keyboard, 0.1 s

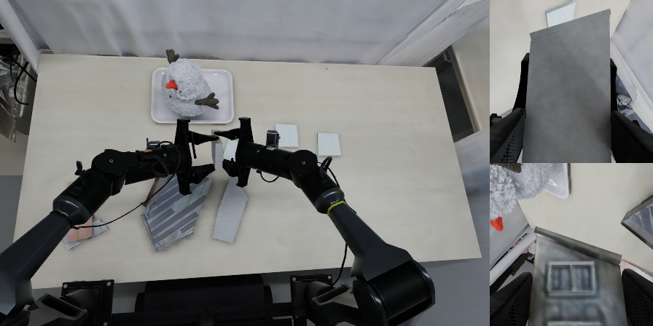R 27 666 215, -73 58 36, 2 55 -84, 63. L 4 624 188, 81 48 34, -3 -54 84, 62. Camera 871, 12 96 26, 99 -13 0

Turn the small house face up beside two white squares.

R> d1 r1 w1 x41 L> s1 z21
